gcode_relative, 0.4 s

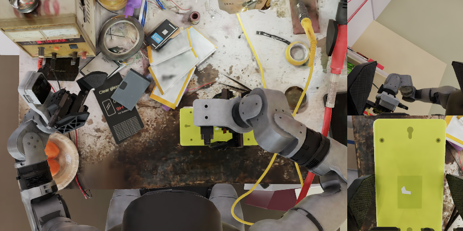R 225 -73 107, -5 45 -89, 100 1 -5, 77. L 252 138 273, 17 -71 69, -86 23 45, 81. Camera 101 3 977, 16 0 -99, 1 -100 0

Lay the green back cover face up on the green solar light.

T1 G91 G1 X-0.1 Y-0.7 Z-12.4 A-0.1 B0.1 C0.1 S63.2
T2 G91 G1 X0.0 Y0.0 Z0.0 A0.2 B0.0 C0.1 S82.2
